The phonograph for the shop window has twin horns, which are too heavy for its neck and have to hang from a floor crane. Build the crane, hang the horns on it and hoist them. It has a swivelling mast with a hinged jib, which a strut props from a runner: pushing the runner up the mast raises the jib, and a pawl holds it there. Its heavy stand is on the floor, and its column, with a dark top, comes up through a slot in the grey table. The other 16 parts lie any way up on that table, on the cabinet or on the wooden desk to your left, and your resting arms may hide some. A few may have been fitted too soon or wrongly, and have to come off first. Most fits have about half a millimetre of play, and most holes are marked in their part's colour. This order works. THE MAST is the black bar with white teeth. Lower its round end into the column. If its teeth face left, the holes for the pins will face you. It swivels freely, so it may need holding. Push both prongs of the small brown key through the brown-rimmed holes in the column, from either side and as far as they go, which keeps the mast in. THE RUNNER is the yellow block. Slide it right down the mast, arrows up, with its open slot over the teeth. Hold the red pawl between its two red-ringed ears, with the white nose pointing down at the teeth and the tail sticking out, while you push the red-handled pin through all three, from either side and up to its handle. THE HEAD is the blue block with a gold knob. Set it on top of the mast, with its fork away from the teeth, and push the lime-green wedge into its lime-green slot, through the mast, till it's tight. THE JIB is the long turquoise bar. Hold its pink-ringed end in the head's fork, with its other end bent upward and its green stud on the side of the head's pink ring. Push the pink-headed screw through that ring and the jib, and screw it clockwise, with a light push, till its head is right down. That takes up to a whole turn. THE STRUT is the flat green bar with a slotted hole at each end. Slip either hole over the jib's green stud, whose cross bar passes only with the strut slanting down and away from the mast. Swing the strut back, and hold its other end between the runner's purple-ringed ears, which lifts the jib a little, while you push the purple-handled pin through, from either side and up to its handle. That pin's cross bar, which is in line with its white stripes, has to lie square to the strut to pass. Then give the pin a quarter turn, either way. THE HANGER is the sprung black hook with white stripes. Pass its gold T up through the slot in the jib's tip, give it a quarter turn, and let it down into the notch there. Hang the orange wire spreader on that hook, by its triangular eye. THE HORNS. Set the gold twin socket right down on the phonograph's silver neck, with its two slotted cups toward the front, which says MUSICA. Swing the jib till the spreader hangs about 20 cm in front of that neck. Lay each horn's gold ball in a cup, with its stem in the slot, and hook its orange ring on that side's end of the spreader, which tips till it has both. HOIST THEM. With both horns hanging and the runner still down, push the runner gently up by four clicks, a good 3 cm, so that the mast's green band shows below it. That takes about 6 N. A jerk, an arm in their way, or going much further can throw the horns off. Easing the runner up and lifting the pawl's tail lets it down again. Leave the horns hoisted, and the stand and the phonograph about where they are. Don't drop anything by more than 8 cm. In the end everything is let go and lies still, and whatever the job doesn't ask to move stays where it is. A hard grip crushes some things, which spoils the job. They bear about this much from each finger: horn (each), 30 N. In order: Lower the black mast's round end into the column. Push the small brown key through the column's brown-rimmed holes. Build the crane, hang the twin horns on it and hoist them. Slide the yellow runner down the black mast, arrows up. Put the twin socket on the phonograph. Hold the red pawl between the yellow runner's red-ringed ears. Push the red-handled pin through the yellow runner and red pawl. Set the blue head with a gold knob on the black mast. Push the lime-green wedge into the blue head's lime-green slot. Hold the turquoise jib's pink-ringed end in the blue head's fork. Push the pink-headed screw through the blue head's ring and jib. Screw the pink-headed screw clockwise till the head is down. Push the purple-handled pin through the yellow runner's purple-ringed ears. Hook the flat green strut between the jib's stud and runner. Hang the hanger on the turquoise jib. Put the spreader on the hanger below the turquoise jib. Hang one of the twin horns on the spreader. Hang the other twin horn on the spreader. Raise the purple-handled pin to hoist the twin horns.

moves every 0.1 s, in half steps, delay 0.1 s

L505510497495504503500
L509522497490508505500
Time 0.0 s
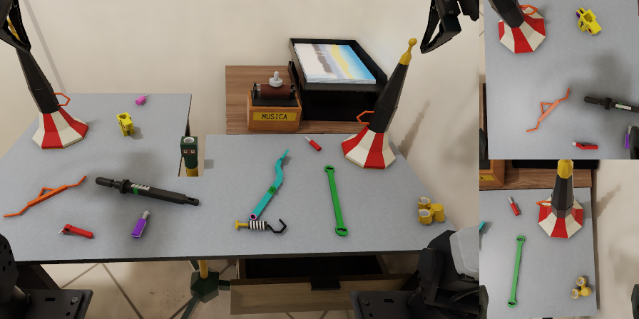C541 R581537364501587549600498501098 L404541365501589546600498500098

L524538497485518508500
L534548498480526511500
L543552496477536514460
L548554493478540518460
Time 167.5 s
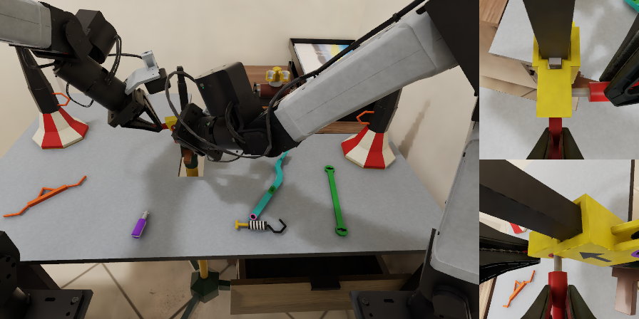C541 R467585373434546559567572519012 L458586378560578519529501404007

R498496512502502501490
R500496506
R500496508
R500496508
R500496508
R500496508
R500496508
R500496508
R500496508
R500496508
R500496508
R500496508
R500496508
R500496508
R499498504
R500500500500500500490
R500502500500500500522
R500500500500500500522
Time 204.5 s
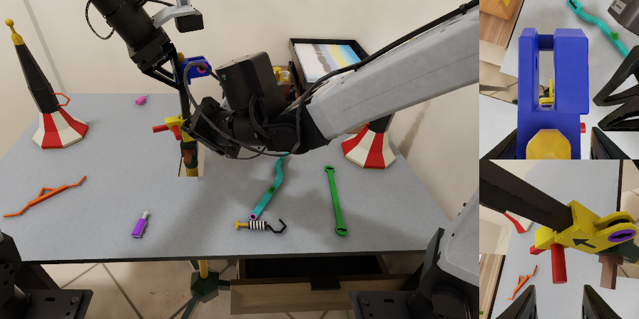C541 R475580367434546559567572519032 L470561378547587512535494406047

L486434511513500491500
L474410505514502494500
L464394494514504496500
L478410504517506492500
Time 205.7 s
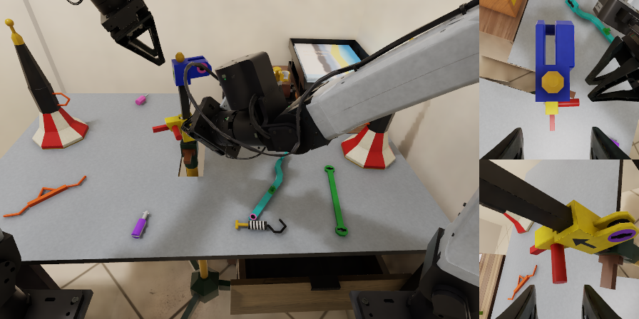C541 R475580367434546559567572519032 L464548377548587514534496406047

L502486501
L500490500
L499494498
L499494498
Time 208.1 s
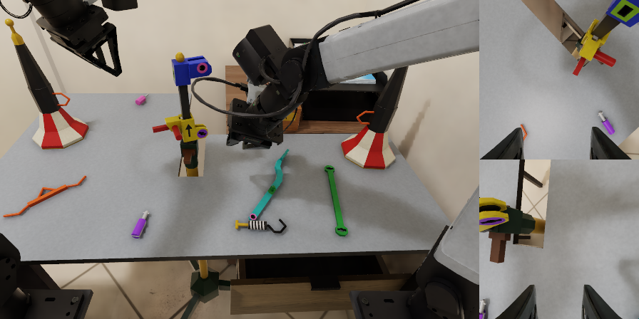C541 R501591370464587533593533514032 L440553371522593530580500440047

R565490519479476479500 L424540483493438517500
R541488516486480490500 L443532489494454513500
R539488524487480494500 L447532490494456513500
R549490525483480495500 L445534490496456513500
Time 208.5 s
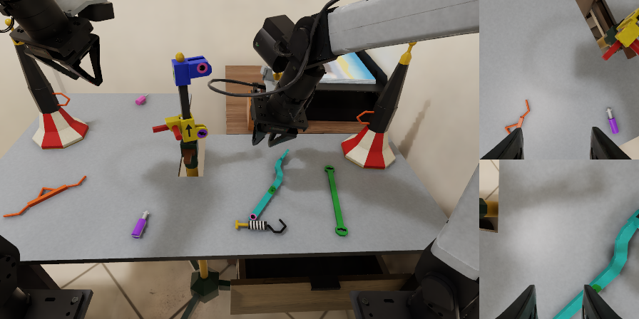C541 R512590372473594520596524516032 L432556369512594533592502460047

R554492531481482494500 L446534486496458513500
R553510524481482494500 L442532485496456513500
R551526517476480495500 L439532486496454513500
R551532511475482494500 L443534487496456513500
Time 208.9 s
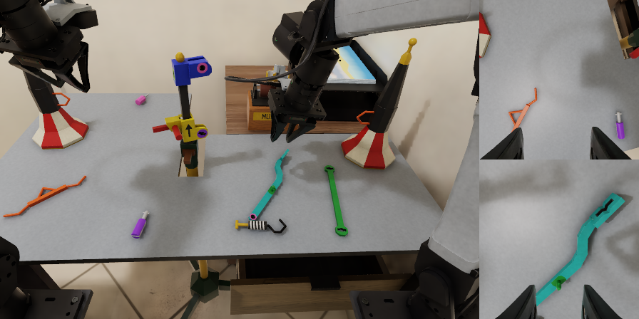C541 R523592375479598505597519517032 L425559367503594534597505478047

R526532512487486500500 L438536484498452514500
R498528512499488504500 L432538478500446515500
R484524504502490507500 L424540473499440516500
R485532495500494506500 L420540474501438517500
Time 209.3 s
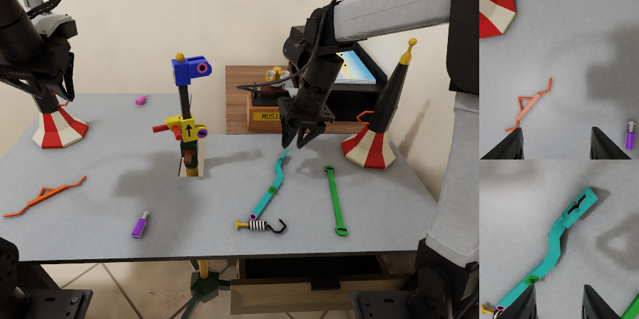C541 R527597378481598500596519519032 L418562364492593535600509500047

R491530487497494503500 L420540474501438517500
R494522486495496503500 L421540470501438517500
R493514489495496503500 L422538468503438518500
R493512489495496503500 L422538468505438518500
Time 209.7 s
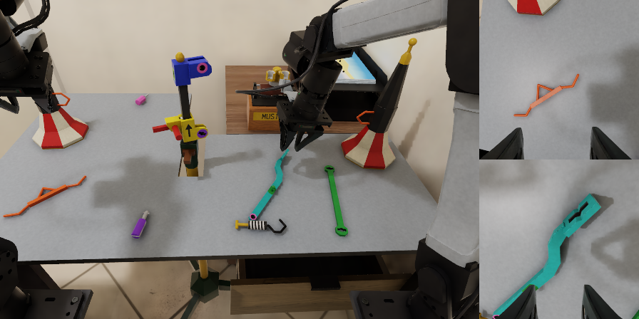C541 R527599378480598501596519520032 L406568360476591533594513532047

R493512489495496503500 L422538466505438518500
R493512489495496503500 L423538465505438518500
R493510489498496501500 L423538463505438518500
R493506494 L423540463504440520500
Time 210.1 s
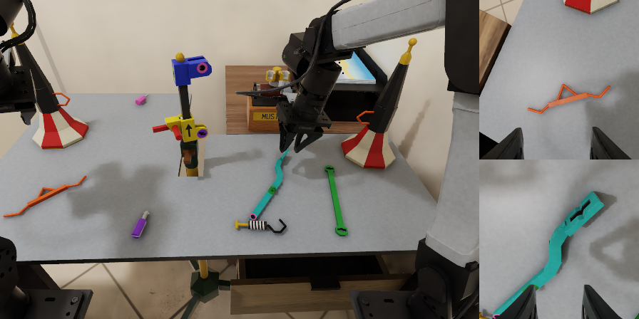C541 R526600377480598499596520520032 L398572356465589529583515554047

R497502497 L424542461504440520500
L425542459502440521500
L426540455504440522500
L428538454506440523500
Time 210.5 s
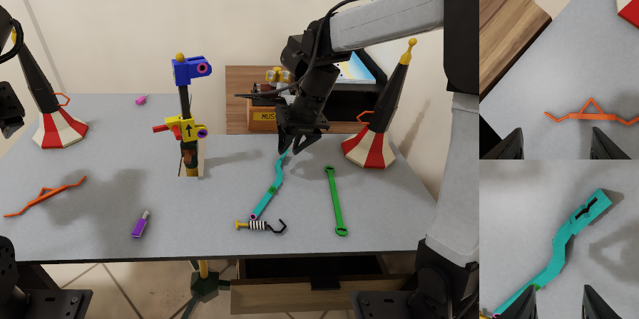C541 R526600376479598499596520521032 L388578352452585522563516576047

L427538451506440523500
L427534449506442523500
L429534445506442523500
L432536442503442524500
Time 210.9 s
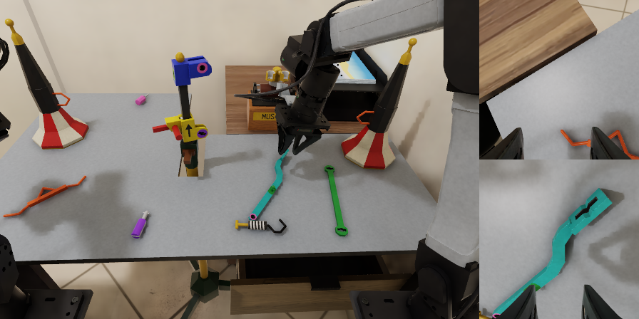C541 R526600376479598499596520521032 L378583347442581513539513591047

L435538437501442523500
L436540435501444523500
L438542429501444525500
L441540424499444525500
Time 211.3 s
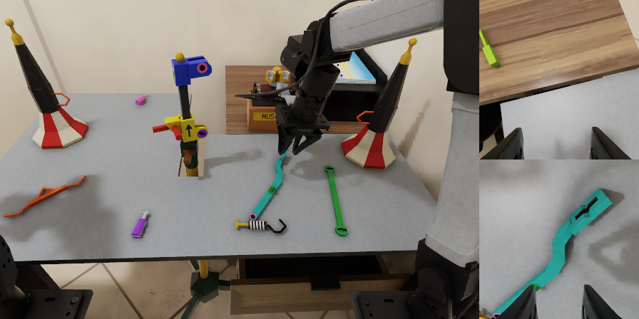C541 R526600376479598499596520521032 L368588340434575502511508599047

L445542419497446524500
L448544416498448522500
L454548417496454520500
L460550423495462517500
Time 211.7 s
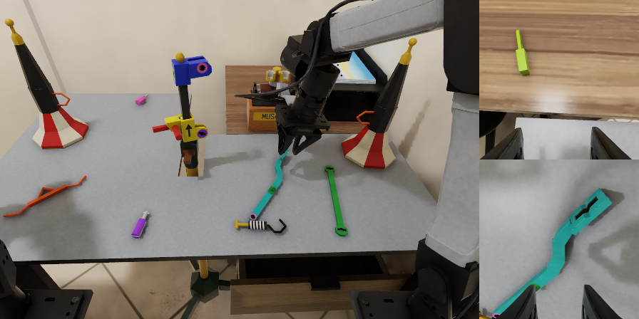C541 R526600376479598499596520521032 L359594330429569487483500598047

L468546432492468512500
L478538441488476507500
L481532453486484504500
L482530463486490504500
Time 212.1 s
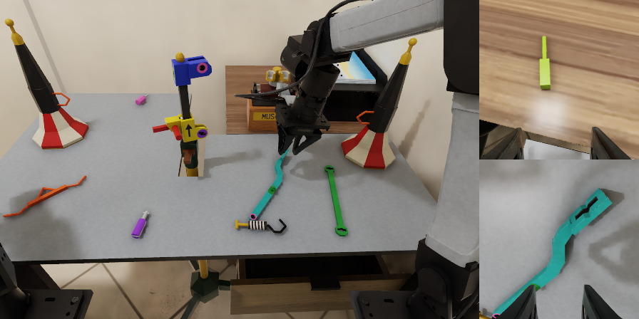C541 R526600376479598499596520521032 L354598325428567482472496596047

L485530466485494502500
L490528470482498499500
L491526474482500499500
L492524479484500497500
